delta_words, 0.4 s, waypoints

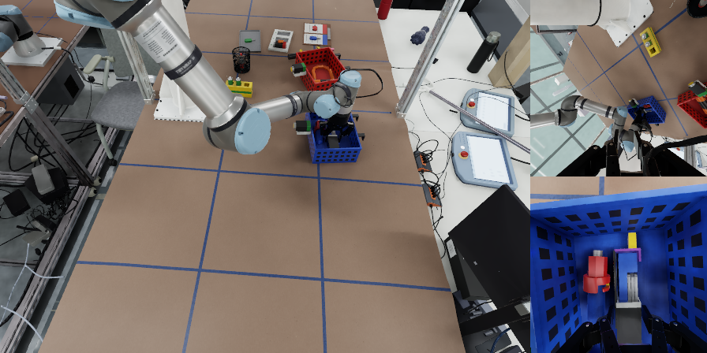R 294 986 889, -1 100 -1, 100 1 -1, 54. L 11 555 1221, 15 68 -72, 59 52 62, 30. Camera 1014, 1 82 58, 100 -1 0

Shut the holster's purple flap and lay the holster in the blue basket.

R up 73 near 1 tipaway 0 L right 0 close 1
